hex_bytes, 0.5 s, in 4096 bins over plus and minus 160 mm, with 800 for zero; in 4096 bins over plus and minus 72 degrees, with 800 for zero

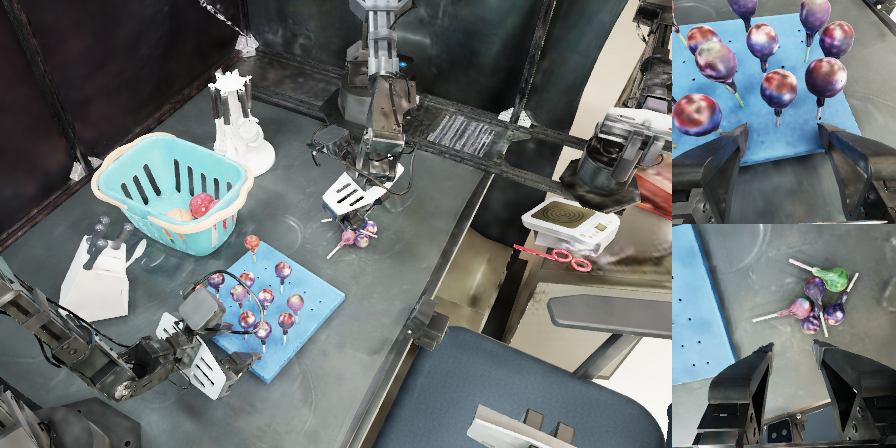R 37 685 645, -18 96 21, 73 -2 68, 34. L -146 758 445, 58 57 58, 70 2 -72, 63. Camera 782, 1 73 68, 100 -1 0

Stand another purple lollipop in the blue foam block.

7E88137FD80081580479F7E97F780B8018007FF000
